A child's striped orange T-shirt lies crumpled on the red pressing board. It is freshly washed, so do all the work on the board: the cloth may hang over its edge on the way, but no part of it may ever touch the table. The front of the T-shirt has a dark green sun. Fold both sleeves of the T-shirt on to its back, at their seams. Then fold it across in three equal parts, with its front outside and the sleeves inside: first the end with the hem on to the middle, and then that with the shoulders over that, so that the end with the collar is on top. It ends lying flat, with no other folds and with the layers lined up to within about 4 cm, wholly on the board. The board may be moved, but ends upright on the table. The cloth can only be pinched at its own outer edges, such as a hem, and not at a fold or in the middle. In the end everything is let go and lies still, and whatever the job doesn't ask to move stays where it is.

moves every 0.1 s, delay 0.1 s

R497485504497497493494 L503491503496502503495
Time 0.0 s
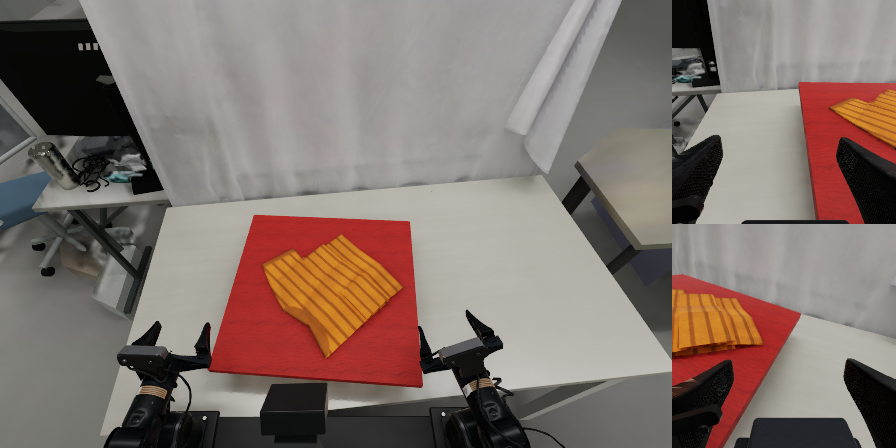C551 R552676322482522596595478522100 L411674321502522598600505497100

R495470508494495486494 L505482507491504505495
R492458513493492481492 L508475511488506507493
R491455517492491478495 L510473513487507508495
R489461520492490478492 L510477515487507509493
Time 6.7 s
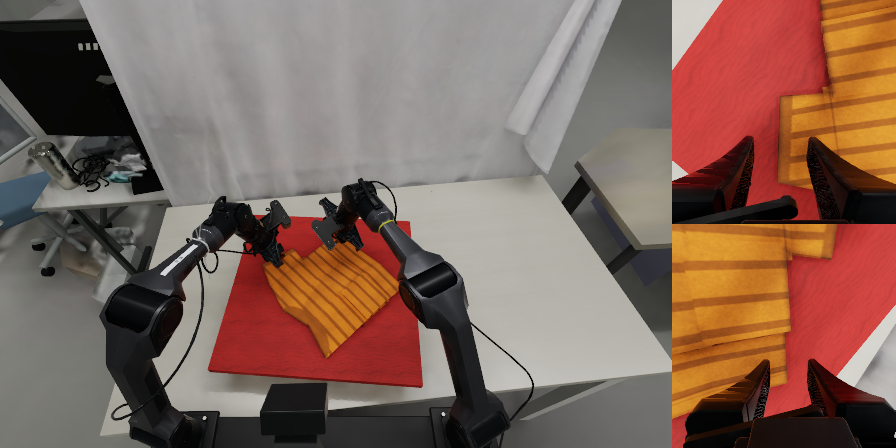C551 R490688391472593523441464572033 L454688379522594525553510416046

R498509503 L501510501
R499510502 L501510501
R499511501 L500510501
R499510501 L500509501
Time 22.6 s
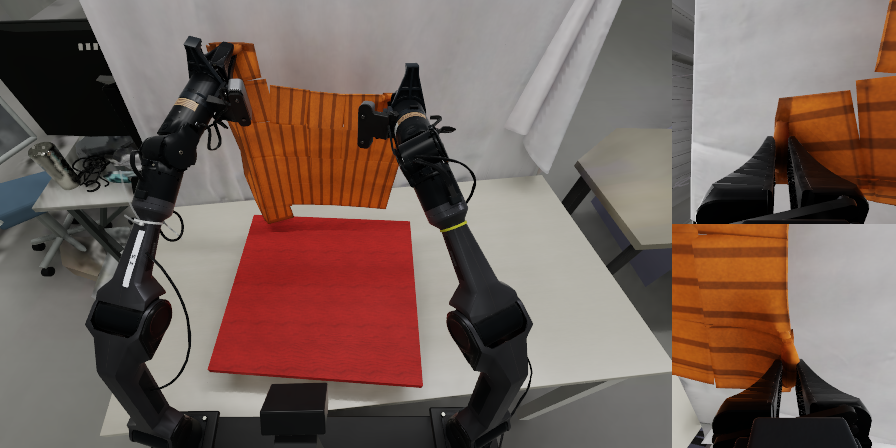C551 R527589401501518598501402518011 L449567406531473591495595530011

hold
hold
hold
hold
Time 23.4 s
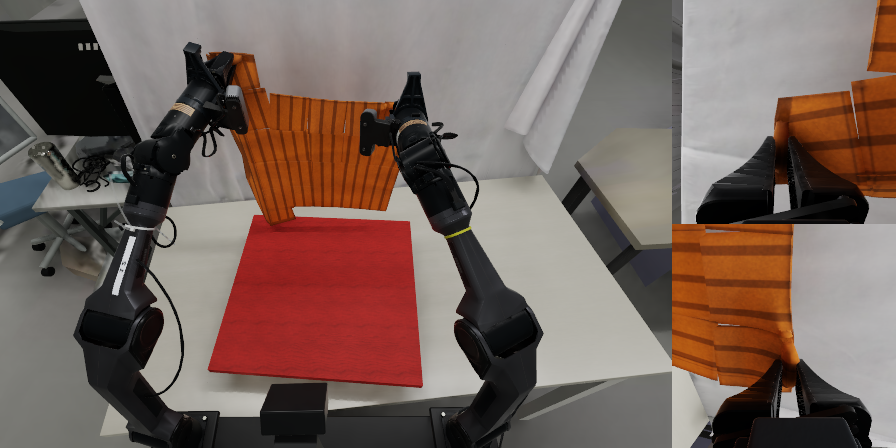C551 R528593397502522597501403522011 L448571402533482593491597522011

R495522480493499501490 L497524480487502507490
R496525484493500501490 L498529486487501506490
R497531486491500500490 L498534488485501505490
R498536484490501500490 L498537486484500505490
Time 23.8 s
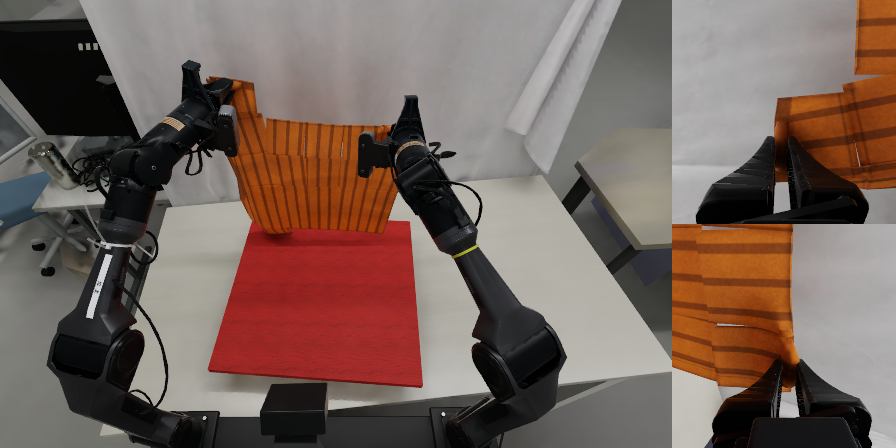C551 R527602390500530595502405530011 L448580394537500593484599506011

R497535484490501500490 L498535485485500504490
R498528479491501500490 L497528481487499503490
R498522475492501500490 L498522477489499502490
R498519468493500501490 L498518470489499502490
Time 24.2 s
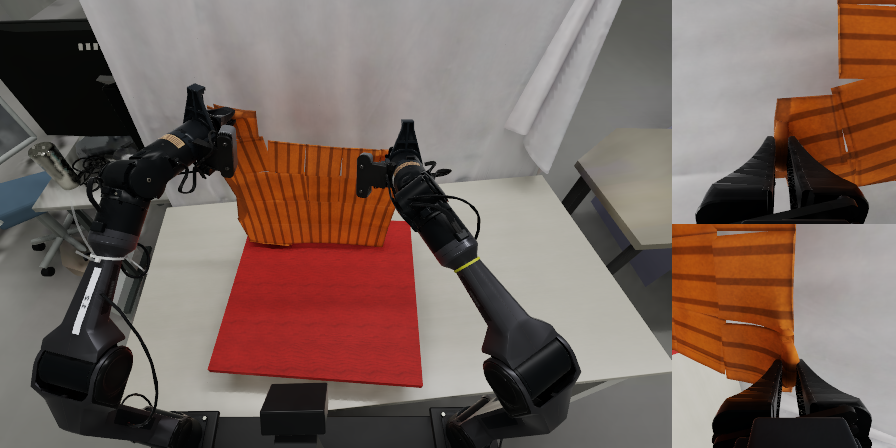C551 R526612384501539592502408539011 L446590388536518591481598489011

R498518462493500501490 L499517464489499501490
R499515469494500500490 L499514471491499501490
R499517469493501500490 L499517471491499501490
R499521467492500500490 L499521469489499501490
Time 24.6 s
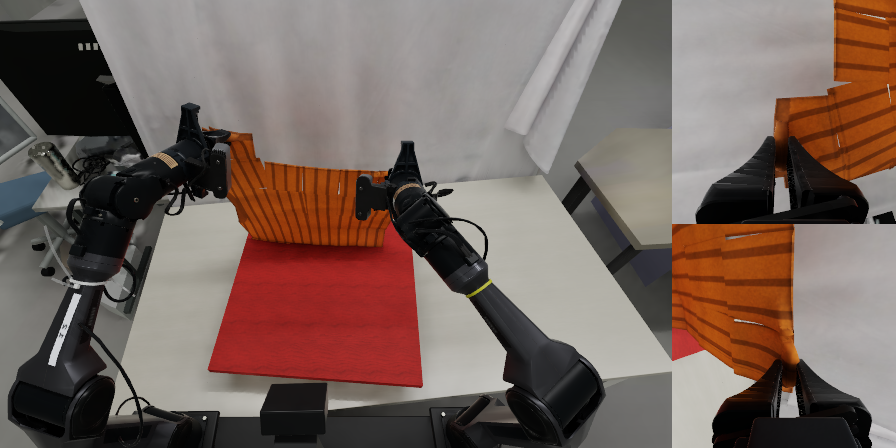C551 R525616373499544590503410544011 L445595377535527590481596478011

R500522467492501500490 L499522469488499501490
R499528470492500500490 L499528472487498502490
R499534472492501500490 L499533474487498502490
R500531479493501500490 L499531481489498502490
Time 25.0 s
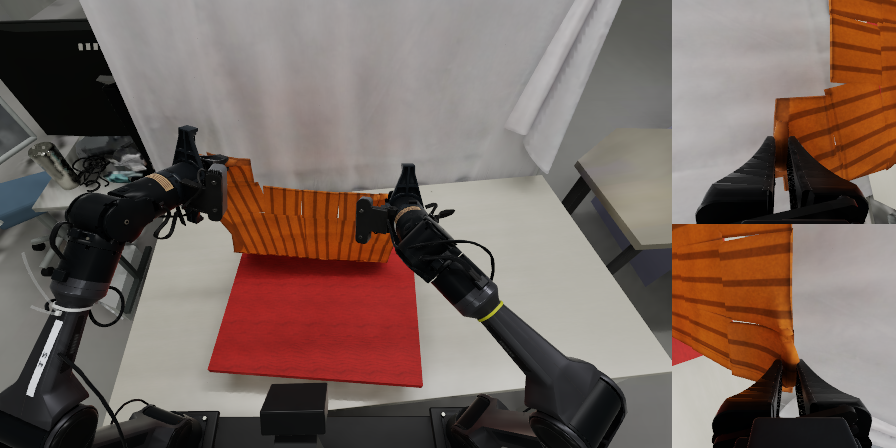C551 R525624362497551586504414551011 L445603365534540585481591464011

R500530477492501501490 L499531479489498501490
R499530473492500501490 L499531475489498501490
R500530472492499501490 L499530474489498501490
R499531469491499502490 L498530472489498501490
